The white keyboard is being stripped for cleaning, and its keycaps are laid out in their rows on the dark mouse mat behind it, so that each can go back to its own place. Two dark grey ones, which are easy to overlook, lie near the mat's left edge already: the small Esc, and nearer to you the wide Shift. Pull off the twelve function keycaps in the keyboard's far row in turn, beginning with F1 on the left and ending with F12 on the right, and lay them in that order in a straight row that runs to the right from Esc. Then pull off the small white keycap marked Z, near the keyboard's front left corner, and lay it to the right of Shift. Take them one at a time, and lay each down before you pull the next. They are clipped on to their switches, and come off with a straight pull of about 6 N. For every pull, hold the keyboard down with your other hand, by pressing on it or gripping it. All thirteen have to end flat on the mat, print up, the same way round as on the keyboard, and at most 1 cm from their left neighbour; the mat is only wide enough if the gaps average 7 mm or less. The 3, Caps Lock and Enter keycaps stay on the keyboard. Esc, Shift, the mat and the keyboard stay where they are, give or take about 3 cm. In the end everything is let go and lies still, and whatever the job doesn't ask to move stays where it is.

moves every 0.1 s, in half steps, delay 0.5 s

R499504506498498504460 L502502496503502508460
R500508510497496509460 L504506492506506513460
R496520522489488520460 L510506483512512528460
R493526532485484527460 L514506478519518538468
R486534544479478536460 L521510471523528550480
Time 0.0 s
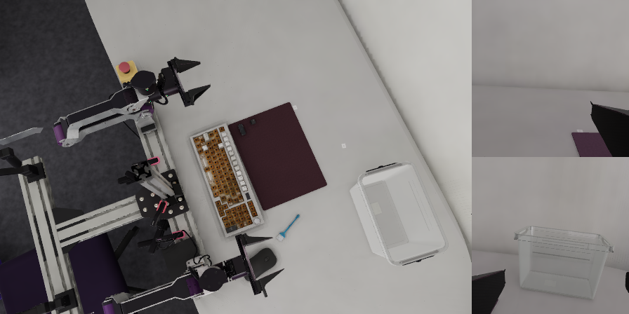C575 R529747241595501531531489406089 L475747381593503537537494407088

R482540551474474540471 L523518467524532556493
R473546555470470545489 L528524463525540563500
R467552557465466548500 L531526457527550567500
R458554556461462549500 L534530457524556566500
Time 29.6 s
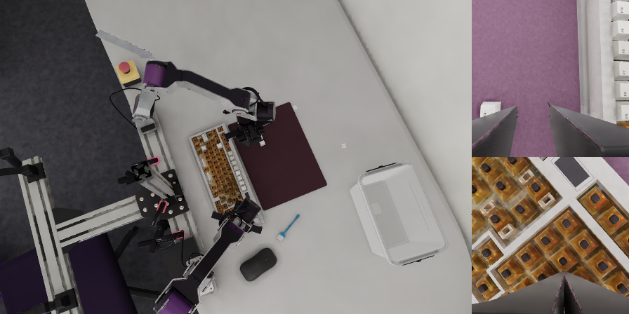C575 R502795269509596525595500468000 L512786332517593468407504463024

R499506498 L484530501
R499504498 L485528503
R499504498 L485522503
R499504498 L485516503
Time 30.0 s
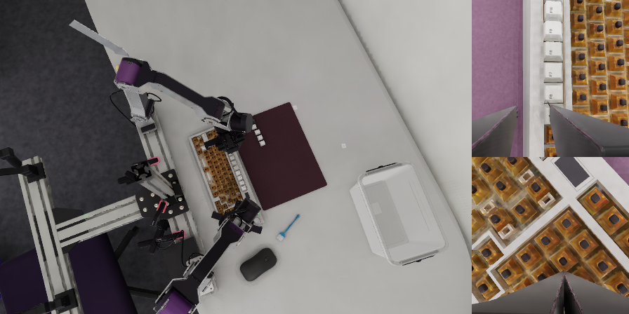C575 R502795269509596525595500468000 L498786326522593470407510464024

L485512503
L485510503
R499502498 L485510503
L485510503
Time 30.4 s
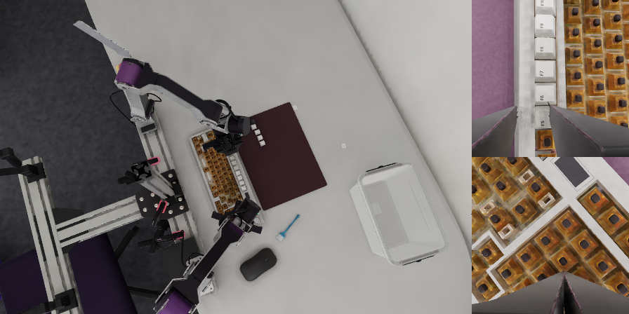C575 R502795269509596525595500468000 L497789326522593470407511465024

L490508502
L494504502
L497502500
R499504498
R499504498
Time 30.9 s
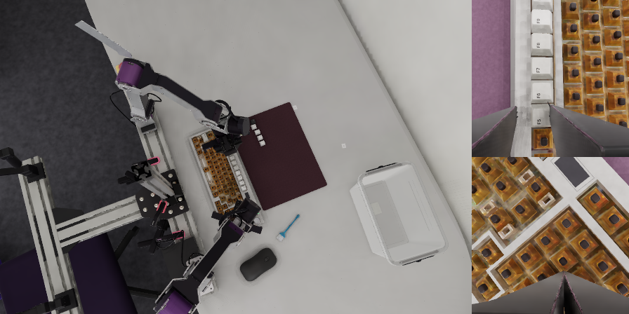C575 R502795269509596525595500468000 L496790326522593470407510464024

R499504498 L497500500500500500477
R499504498 L496500498500500500477
R499504498 L500500500499500498487
R499504498 L500500500499500498487
R499504498 L500494500500500500487
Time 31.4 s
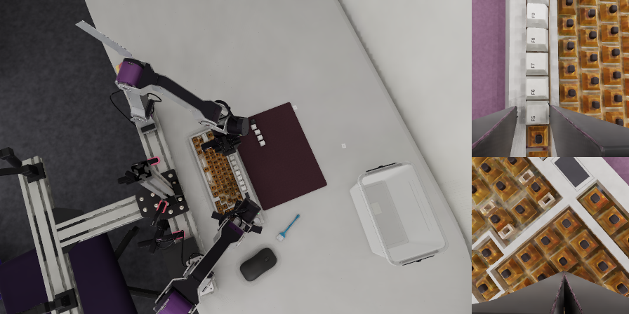C575 R502795269509596525595500468000 L495791326521593470407509464024

R499504498 L499488498
R499506498 L502476499
R499506498 L502466499
R499504498 L531466505498500504490
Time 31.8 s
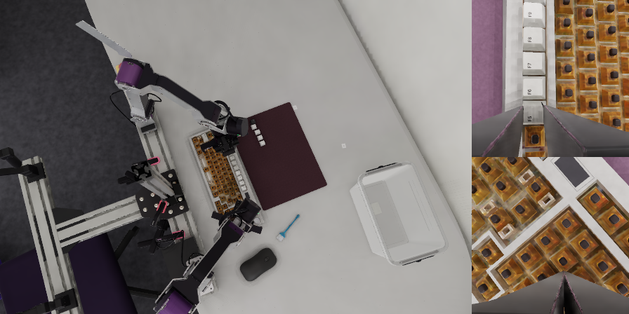C575 R502795269509596525595500468000 L495791326520593470407509464014

L571470507496500501490
R499502498 L611488516495498503490
L627506521495498506490
L629524525494498509490
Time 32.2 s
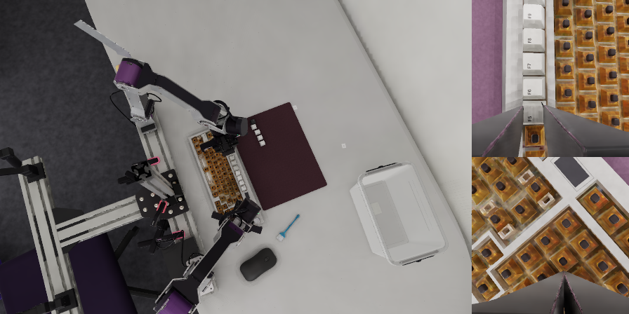C575 R502795269509596526595500468000 L494790326519594470407508464014

L621532523496498508490
L593536518497498507490
L570534512
R499504498 L539528504
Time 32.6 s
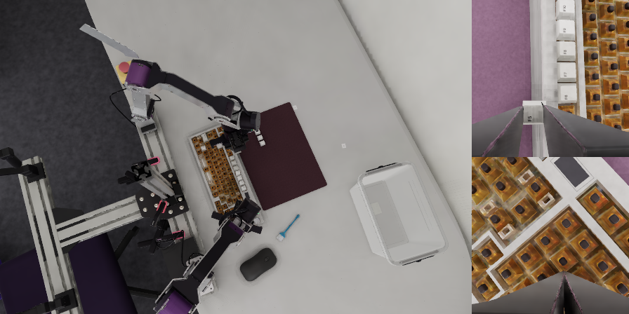C575 R502795269509596526595500468000 L505787328515594469406503465014

R499504498 L523520501
R499504498 L514512500
R499504498 L513504498
R499504498 L512500499
